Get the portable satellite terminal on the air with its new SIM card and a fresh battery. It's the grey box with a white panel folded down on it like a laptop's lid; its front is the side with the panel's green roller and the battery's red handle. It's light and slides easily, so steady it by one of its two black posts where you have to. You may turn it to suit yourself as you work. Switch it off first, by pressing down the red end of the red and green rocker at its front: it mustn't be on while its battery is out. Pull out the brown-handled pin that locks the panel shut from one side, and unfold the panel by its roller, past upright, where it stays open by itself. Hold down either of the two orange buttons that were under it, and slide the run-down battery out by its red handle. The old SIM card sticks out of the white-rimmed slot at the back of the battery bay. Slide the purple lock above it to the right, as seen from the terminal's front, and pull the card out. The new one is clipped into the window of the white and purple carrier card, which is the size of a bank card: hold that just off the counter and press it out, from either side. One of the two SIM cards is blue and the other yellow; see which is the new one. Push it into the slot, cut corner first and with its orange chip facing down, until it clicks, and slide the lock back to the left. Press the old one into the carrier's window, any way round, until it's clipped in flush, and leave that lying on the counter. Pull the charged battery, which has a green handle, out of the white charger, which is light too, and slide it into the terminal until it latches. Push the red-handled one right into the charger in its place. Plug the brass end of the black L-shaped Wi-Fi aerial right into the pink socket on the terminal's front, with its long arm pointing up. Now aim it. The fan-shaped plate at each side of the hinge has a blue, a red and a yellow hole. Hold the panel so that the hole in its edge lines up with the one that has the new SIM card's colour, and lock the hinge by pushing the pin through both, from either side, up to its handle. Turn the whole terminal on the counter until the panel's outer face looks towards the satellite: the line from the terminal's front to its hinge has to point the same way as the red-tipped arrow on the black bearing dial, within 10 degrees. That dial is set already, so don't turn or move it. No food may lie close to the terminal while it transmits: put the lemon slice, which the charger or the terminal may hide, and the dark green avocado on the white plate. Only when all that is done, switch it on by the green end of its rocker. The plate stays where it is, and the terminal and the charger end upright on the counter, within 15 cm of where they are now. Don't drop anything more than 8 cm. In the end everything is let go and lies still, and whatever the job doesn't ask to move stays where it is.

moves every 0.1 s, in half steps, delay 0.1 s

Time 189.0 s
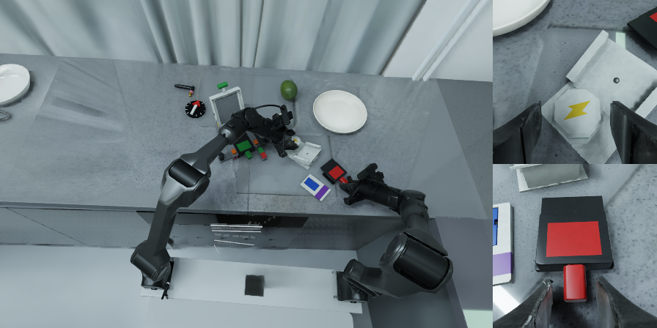C562 R582714352454568557579501562031 L543705386575566508511500401048

L502504502
hold
hold
hold
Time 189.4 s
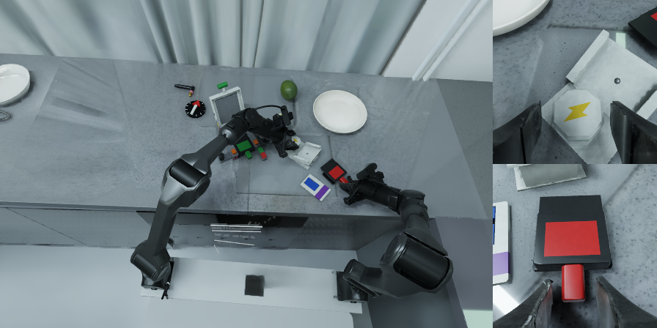C562 R582714352455569557579500562031 L544705386575566508511500401048

R500498500500498498468 L502504502500500500460
R500498500500498498468 L502504502500500500460
R500498500500498498483 L502500502500500498465
R502498500500498498484 L500500500500500500465
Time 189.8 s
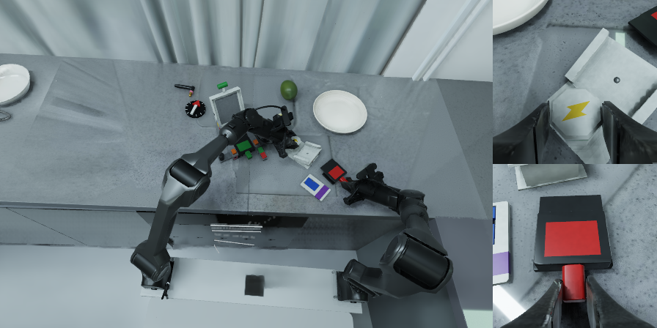C562 R582714352455569557579500562017 L544706386575566508511500401036

R502500500500500498484 L500500500500500500465
R502500502
R500500500
hold
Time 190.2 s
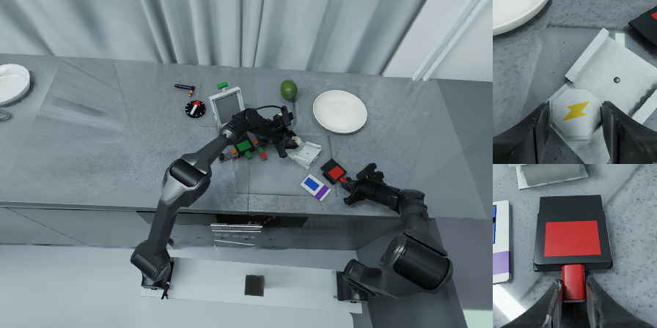C562 R582714352455569557578499562017 L544706386575565508511500401036

R500484502
R500470502
R500452502
R494438502500498502490
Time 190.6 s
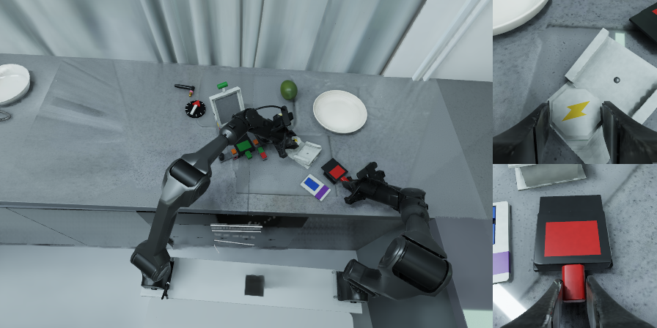C562 R583712352457570557579498562017 L544706386575565508511500401036

R490420505496496500490
R487408507494494497490
R483416513487490491490
R480432520483488487490
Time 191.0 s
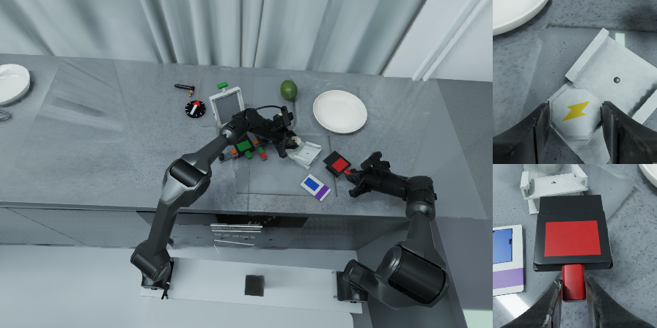C562 R582700353456572553576498565017 L544706386575565508511500401036

R478460526481488484490
R480484530481490484490
R485498531483492485490
R492500527489496489490
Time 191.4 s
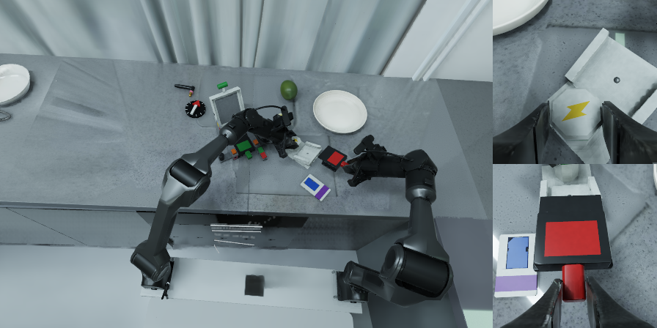C562 R577693355459582540568499573017 L544706386575565508511500401036

R494502525493498491490
R496504524495498490490
R496504526495498490490
R496504526495496490490
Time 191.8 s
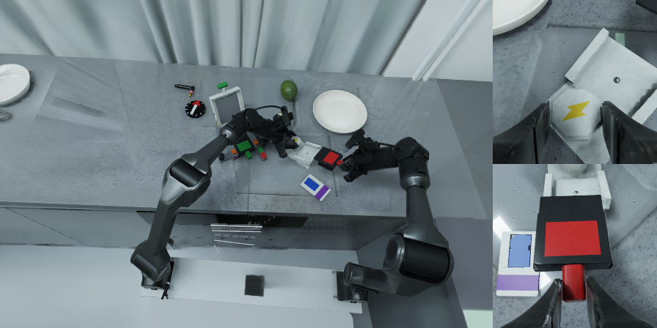C562 R575694357462587531565501576017 L544706386575565508511500401036

R496504524497496490490
R498504522499498492490
R500500520501500494490
R504498518
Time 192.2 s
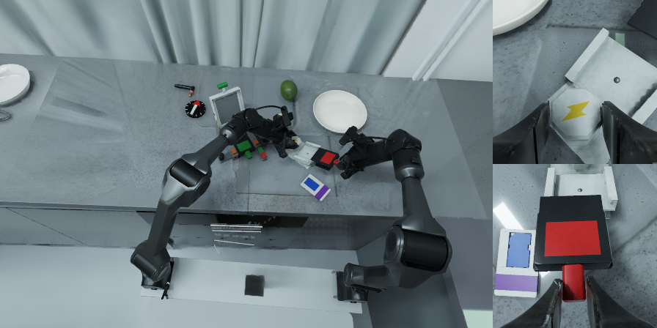C562 R574695359464590525562503579017 L544706386575565508511500401036

R503494516506502498490
R505494514506502498490
R505494512506502498490
R505494512506504499490
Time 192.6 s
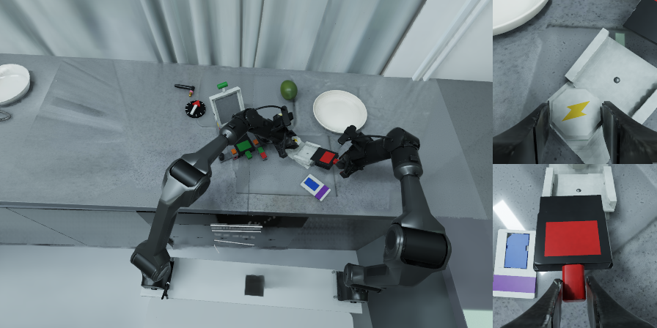C562 R574696359465590524561502579017 L544706386575565508511500401036

R503496510506502499490
R503496510
R503496510
R503496508
R502496504
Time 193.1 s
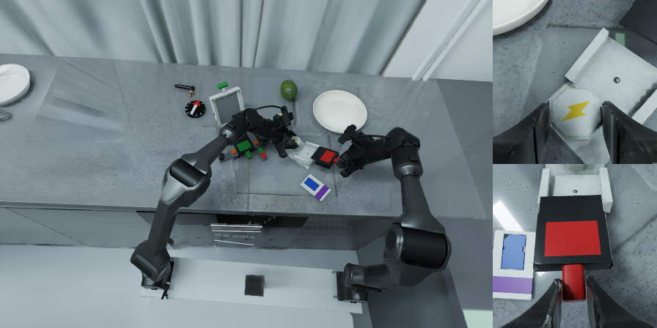C562 R574696360465590526562501579017 L544706386575565508511500401036

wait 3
R494504504498502498490
R491508509496502494490
R491508507498502494490
R493512507495502492490
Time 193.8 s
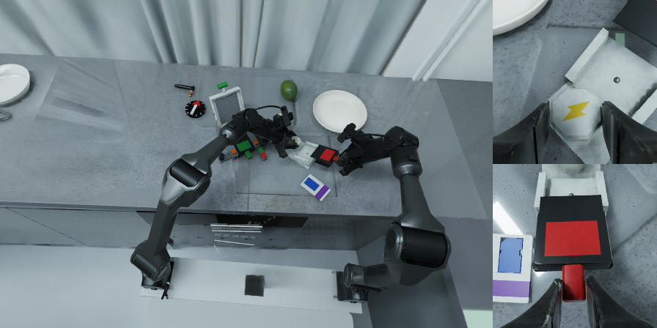C562 R573695361466590527562500578017 L544706386575565508511500401036

R493514507495502492490
R495516506493502493490
R493514507496500494490
R493512509
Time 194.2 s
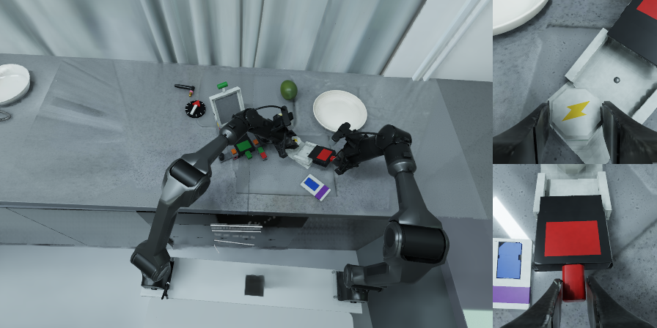C562 R572697362469592525563500578017 L544706386575565508511500401036

R493510507
R496506504
R500504502
R502504502
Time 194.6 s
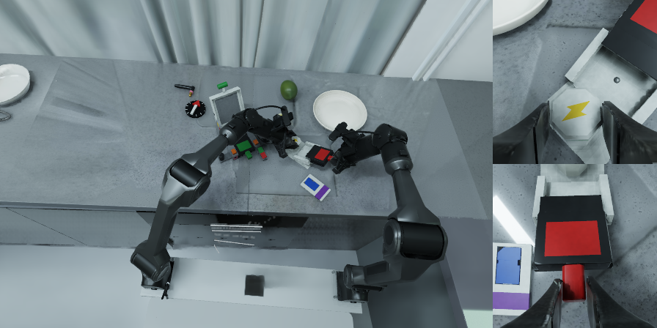C562 R571698363469592524563500578017 L544706386575565508511500401036

R502504500
R502504500
hold
hold
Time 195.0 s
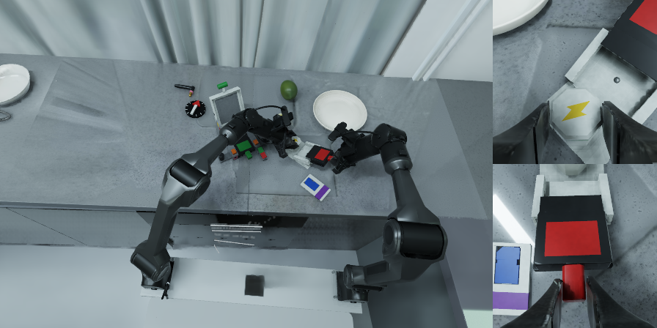C562 R571698363470592524563500578017 L544706386575565508511500401036

hold
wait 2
R498502502
R496502504
R496504504
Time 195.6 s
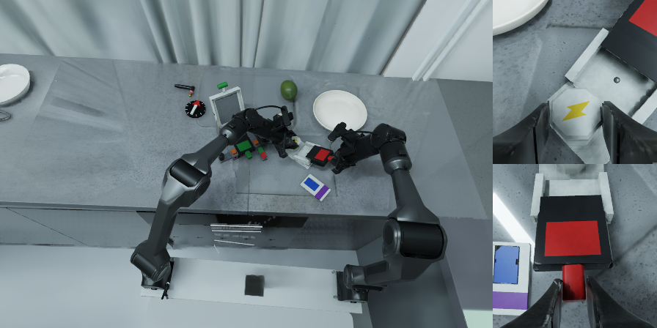C562 R571699364471593524563500578017 L544706386575565508511500401036

R496504504
R496504504
R494504504
R496502502
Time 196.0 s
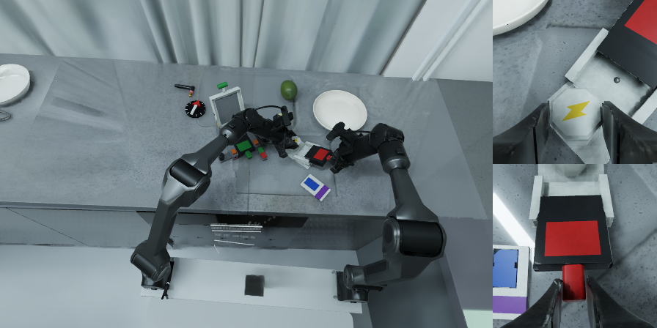C562 R570699364471593524563500578017 L544706386575565508511500401036

hold
hold
hold
R493502507
R485506513
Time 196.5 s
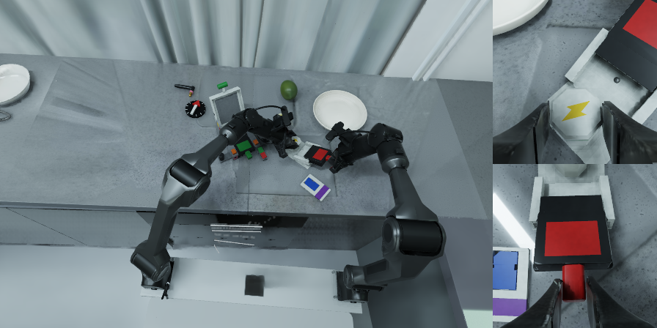C562 R570700364471593524563500578017 L544706386575565508511500401036

R479508518 L502500500
R479510518 L504500498
R485504511
R487504511 L504500498
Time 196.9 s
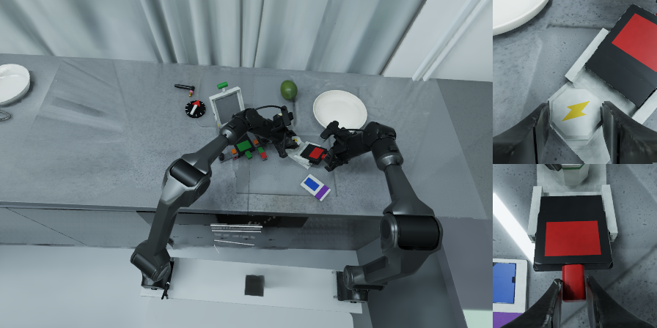C562 R567701367471593523562500578017 L544706386575565508511500401036

R487504511502502500490 L504500496
R487504511 L506500496
R487504511 L506500496
R487506511 L506500496
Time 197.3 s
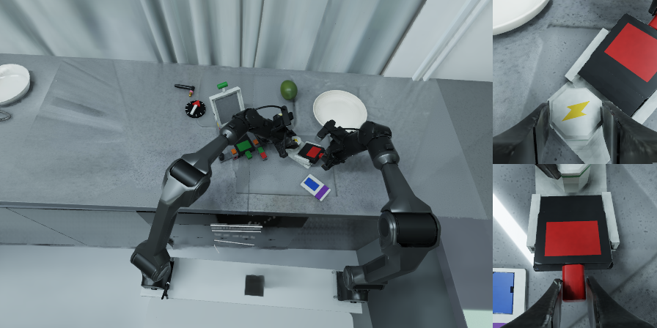C562 R565702368471593524563500578017 L544706386575566508512499401036

R487506513 L504500496
R489504509 L504500496
R493502507 L504500496
R495502506 L504500496
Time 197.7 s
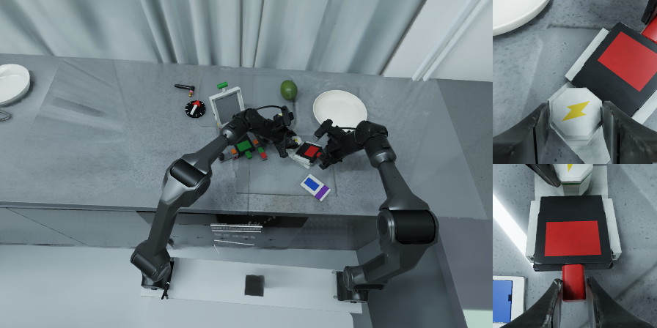C562 R564703369472593524563499578017 L544706386575566508512500401036

R494502504 L504500496
R494502504 L504502496
R494502504 L504500496
R494502504 L502500496
R494502504 L502500496
R494502504 L502502498
R494502504 L502502498
R494502504
R494502504
R494502504
R494502504
R494502504
R494502504
R494502504
R498500502 L498500500
R502498500 L496500502
R500498500500502502514 L496500502
L496500502
R498500500500500502496 L496500502
R500500498500500502488 L491500507
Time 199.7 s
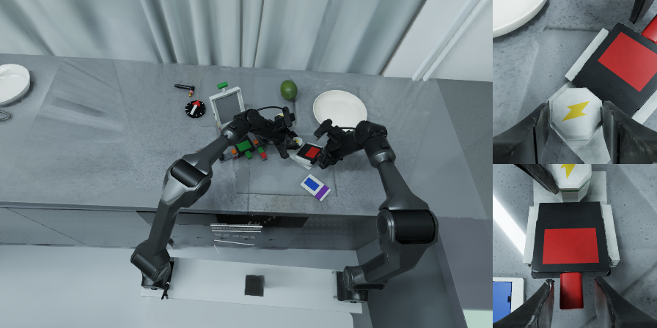C562 R564703370472593524563499578029 L545706385575565508511500401036

R500498496500500502494 L487500511
L487500511
L487500509
L491500507
R502498498500500500517 L491500507500498500514
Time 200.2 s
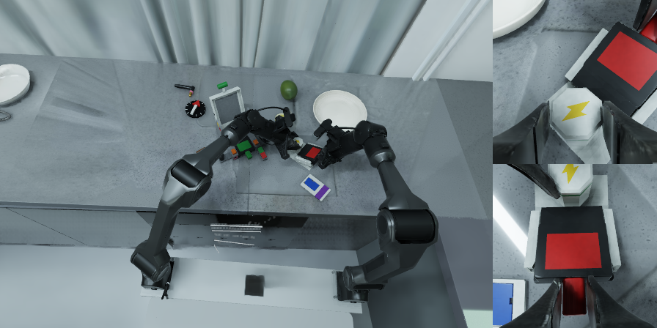C562 R563703370471593524563500577017 L545706385575565508510500401036

R502500498500500500516 L493500507
R502498498500500500509 L494500504500498500496
L500498500500500500487
L502498498500500500493
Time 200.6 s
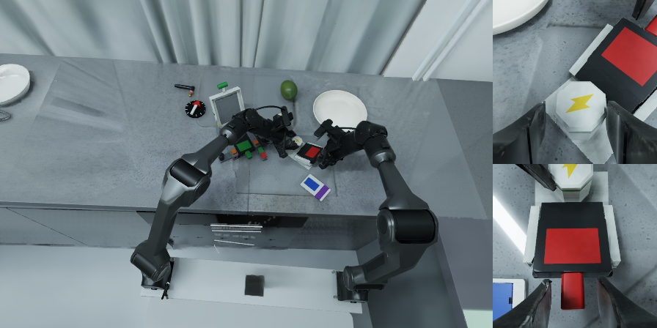C562 R563704370471593524564500577033 L544706386575565508511500401039

L504498498
hold
hold
R502488498502500500500 L502498500500500500516
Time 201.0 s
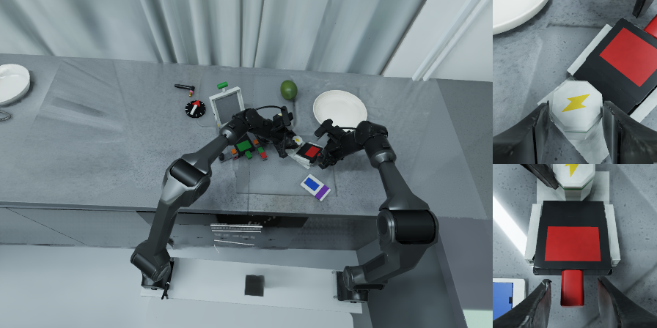C562 R563703370471593524564500577033 L544706386575565508511500401036

R502476498 L502498500500500500516
R504466498510500501500 L492486495500500500509
R504462498514500503500 L483474491
R504460498520500502500 L477462490
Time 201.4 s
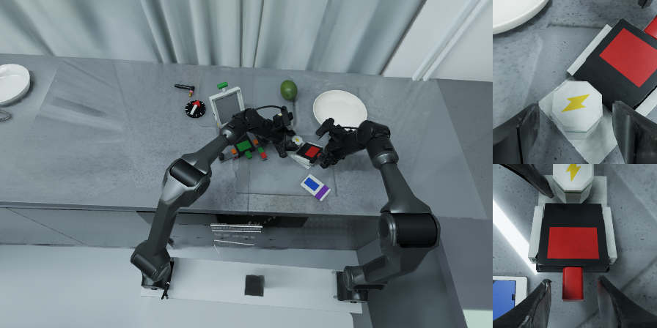C562 R564700369471592527564498577033 L544706386575565508511499401051

R504464500522500504500 L475456492
R502476504516500503500 L463464491500496502500
R501488506508500503500 L453472488498492504500
R501498508 L434480481498486504500
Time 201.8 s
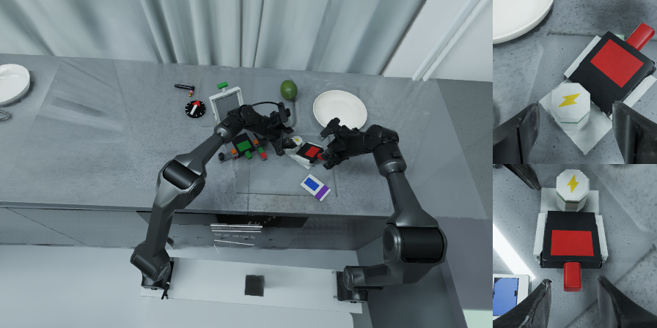C562 R564695368469588535563492577033 L541699384575565508511500401051

R501502506 L424484480499480506500
R501502506 L424488484499478506500
R499502506 L423488486499478506500
R501500506 L418492485499478506500
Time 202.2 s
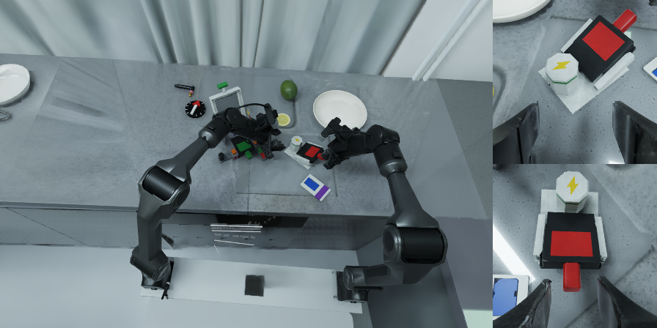C562 R564694368468588536563491577033 L528694379572568514520499402051

R501502506 L414496485499476506500
R500502504 L412496485499476508494
L412498485499476508494
L412500485497476508500
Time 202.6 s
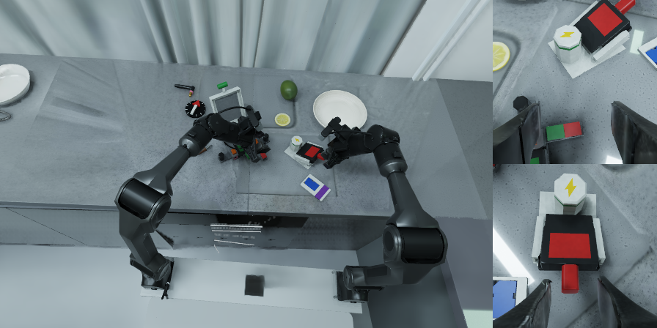C562 R564694369468588536563491577033 L515690374569569521531499405048

L439508495497482508500
L438510499497480508500
L430512498495478508500
L415512493495476508500
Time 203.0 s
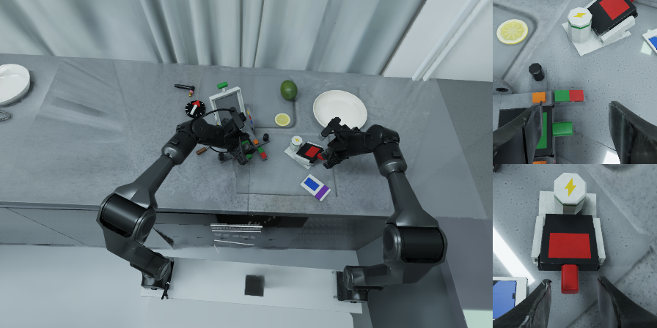C562 R564694369468588536563491577033 L504686371565571528541499409046

L434514500495482508500
L434518504495480508500
L426522506493478509500
L416520507491476509500
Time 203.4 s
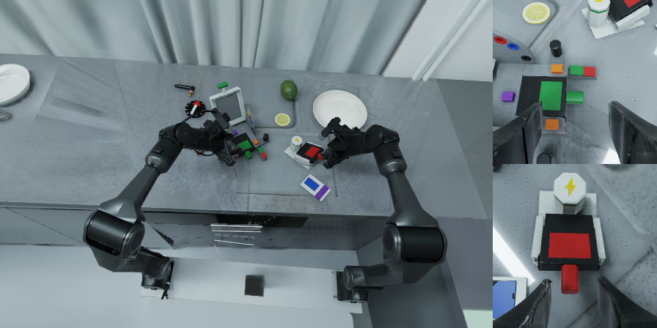C562 R564694369468588536563491577033 L492683369560572535551500414046

L409520516491472509494
L410522524491472509494
L420526527493474509500
L423528537493474507500
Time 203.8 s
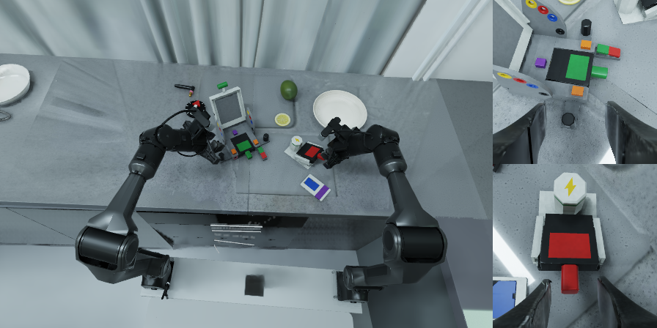C562 R564694369468588536563491577033 L479681370553573543563500422041

L421526545493472507500
L428526546492474505500
L427520558492474505494
L427516568494472504494
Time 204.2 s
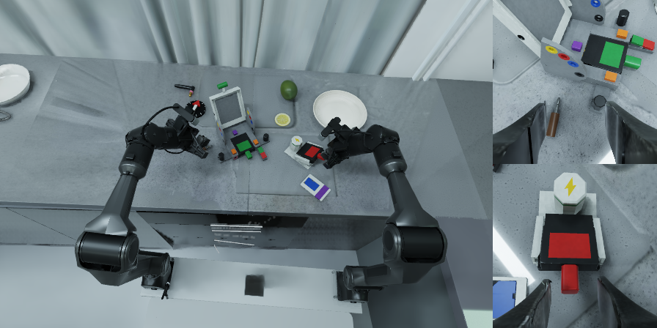C562 R564694369468588536563491577033 L467680374546574549573500432039

L435520568494476504500
L440524575494476502500
L443526585494476502500
L447526589496476502500
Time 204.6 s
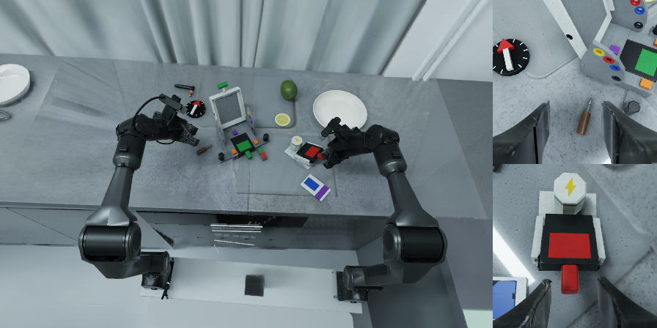C562 R564694369468588536563491577033 L459678382539574555581500441035

L452528594498476502500
L456530602500476502500
L457530610502476502500
L465528585502482504500
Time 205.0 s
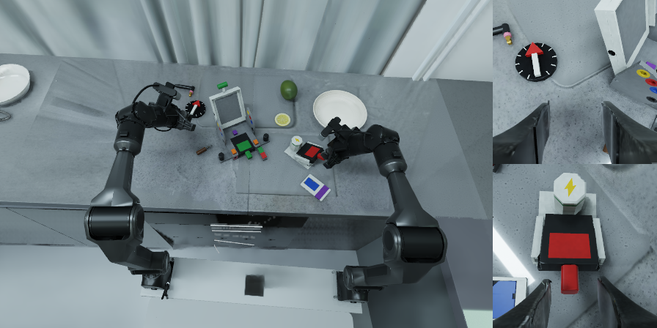C562 R564694369468588536563491577033 L453679394534574558587498451035

L469530585504484504495
L472532593506482503495
L473534609506480503500
L475530588506484503500
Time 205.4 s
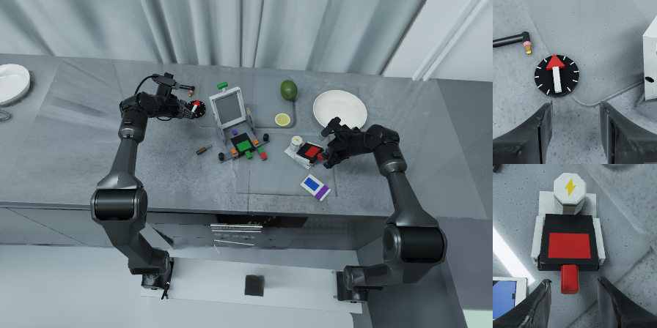C562 R564694369468588536563491577033 L450682405530573561591498458031

L479532586506486503500
L484530592508486505500
L485532604510484505500
L485536606512484503500
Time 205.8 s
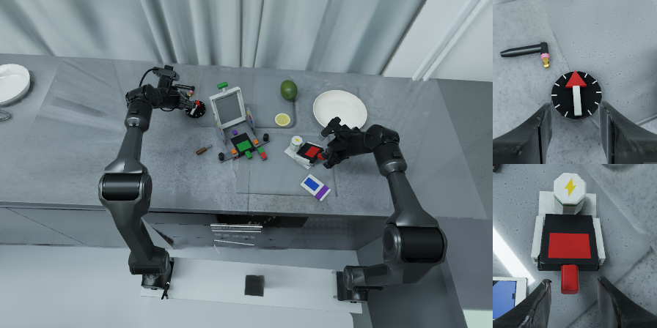C562 R564694369468588536563491577033 L449685415527573563593498463031

L485536606512484503500
L484528596514486505500
L485524584512486505500
L486520569515488507500
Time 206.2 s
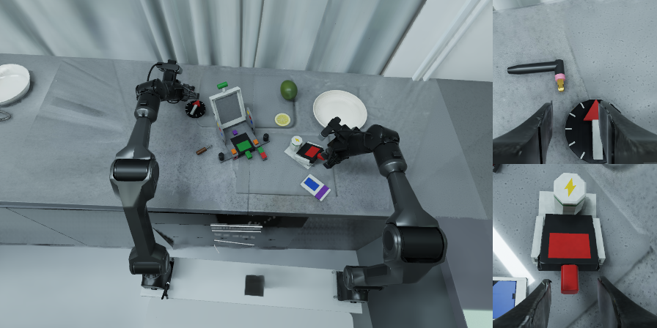C562 R564694369468588536563491577033 L448692429523572566596497471031

L487516559515490507500
L488510551515492507500
L490502547515494507500
L489498541515494507500
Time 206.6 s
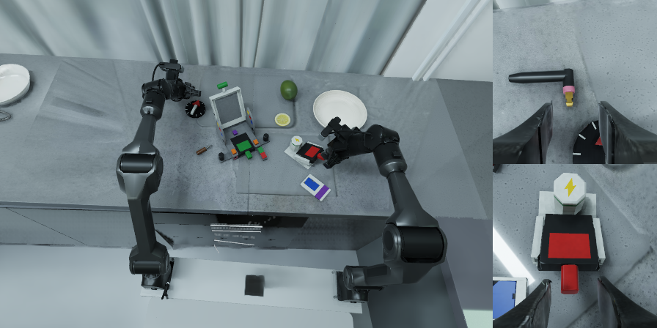C562 R564694369468588536563491577033 L447698437519571567597496476031

L489494537515496507500
L489492535515496507500
L489490535515496509500
L489490535515494509500
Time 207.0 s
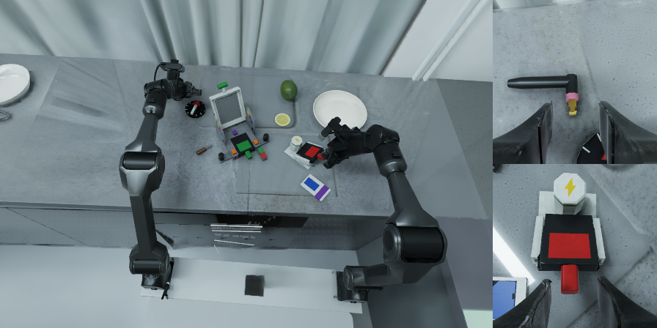C562 R564694369468588536563491577033 L447701440519571568597496478031

L491488531515496509500
L492484527515498507500
L492480523515498509500
L492478521515498509500
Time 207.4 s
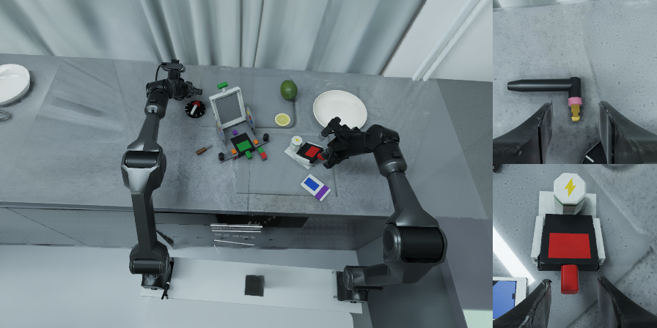C562 R564694369468588536563491577033 L447702442517571568598496479031

L492478519515498509500
L492478519515500509500
L491480517511500507500
L495486510506500505500
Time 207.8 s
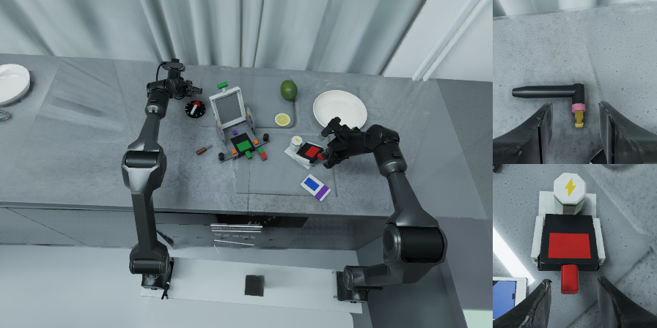C562 R564694369468588536563491577033 L446701443516569571598498480031

L497492506
hold
hold
hold
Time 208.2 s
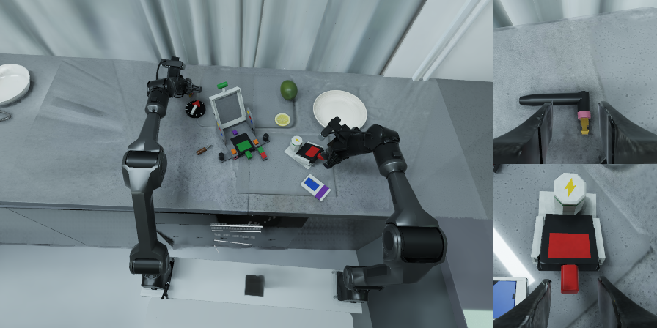C562 R564694369468588536563491577033 L445700444514568572598501479031

hold
L502514504496500498500
L505528508494498499500
L509542509490498499500
L509550507486498501500
L508548505486500501500
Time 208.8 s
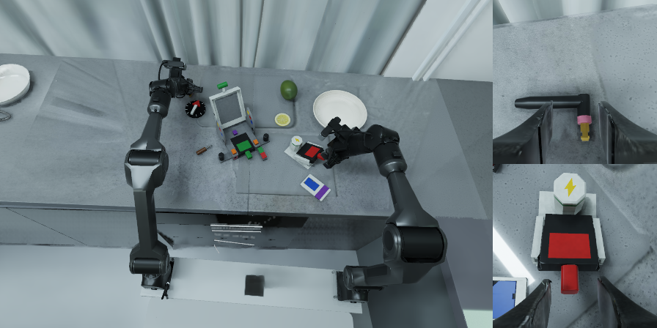C562 R564694369468588536563491577033 L446702446514568572598501480031

L506540503486500501500
L504526500490500501500
L502522498492500501500
L502518498
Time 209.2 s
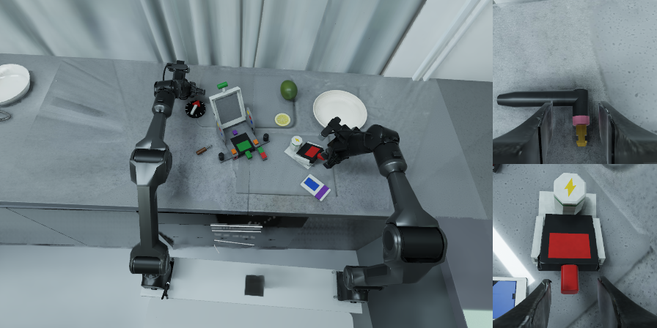C562 R564694369468588536563491577033 L447710448513572568598500481031

L500518498
L500514496
L500512496
L500514498
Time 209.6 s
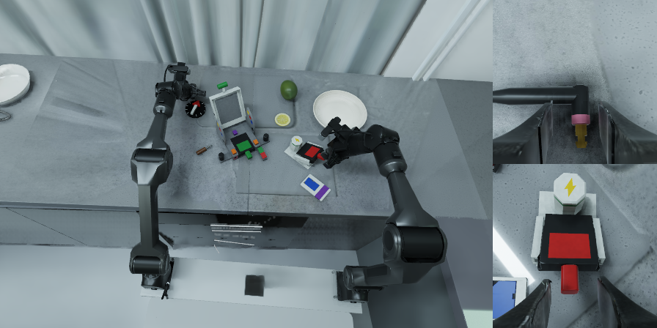C562 R564694369468588536563491577033 L447712448513573567598500481031

L500518498
L502518498
L502514496
L502508496
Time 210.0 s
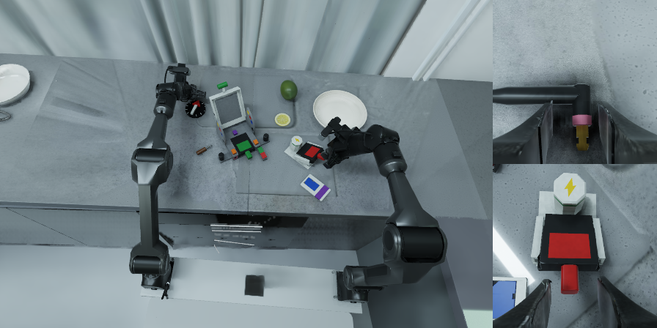C562 R564694369468588536563491577033 L447714449513573567598500481031

L502504496
L500504496
L500504496
L500504496
L500502496
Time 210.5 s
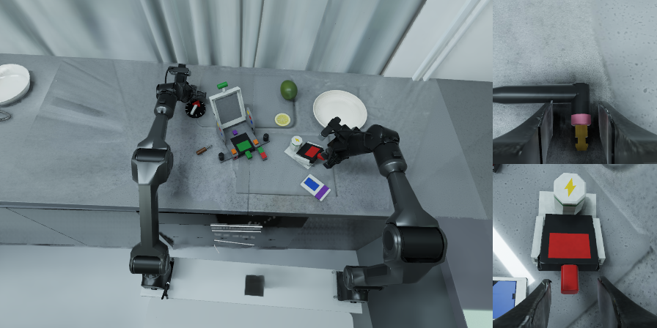C562 R564694369468588536563491577033 L447714449513573567598500481031

hold
hold
hold
L500498498500500498469
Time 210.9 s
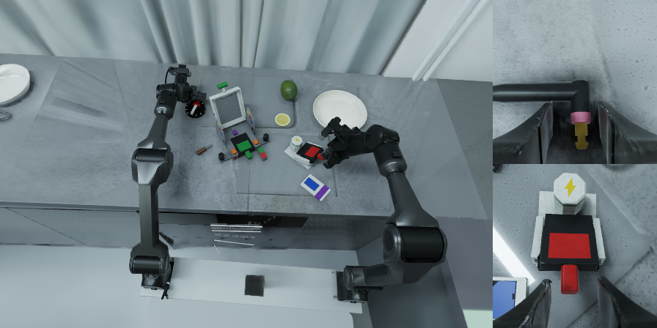C562 R564694369468588536563491577033 L447715448513574566598500481031

L500498498500500498469
L500500498500500500483
L498498500500500500487
L498498500500498500487
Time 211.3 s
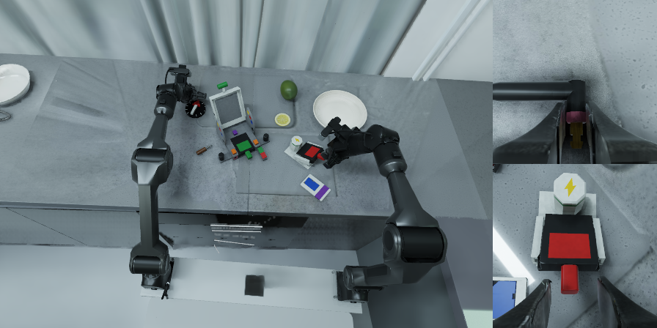C562 R564694369468588536563491577033 L448715448514574566598499480013

L498498500500498500487
hold
hold
hold
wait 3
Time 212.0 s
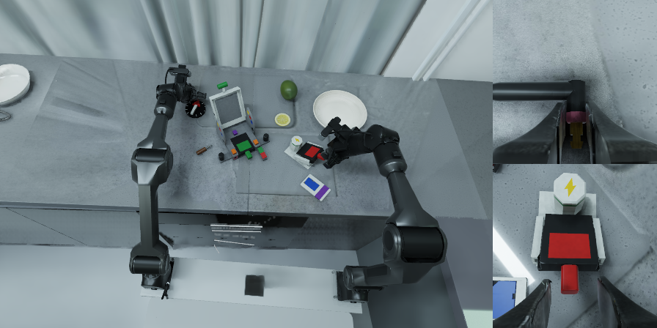C562 R564694369468588536563491577033 L447715448513574566598500481013

hold
R475490488503494510500 L500484498
R450478474504486520500 L499466494
R431470462506480528500 L498452482502502502490
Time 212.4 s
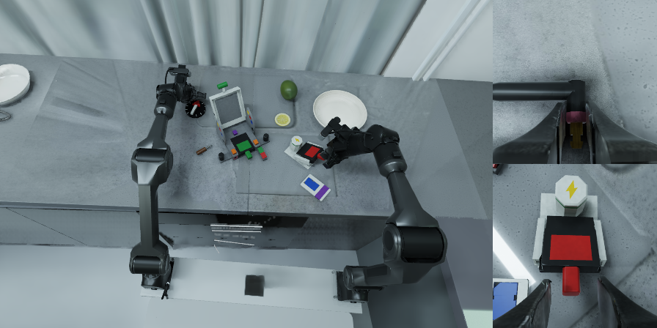C562 R564694369467587536563492577033 L447715448513574566598500481013

R418464455507476530500 L498438474504504504490
R430472458504478526500 L498446476504504504490
R432474458504480524500 L499456460507508507490
R432474458502480526500 L499464440505512512490
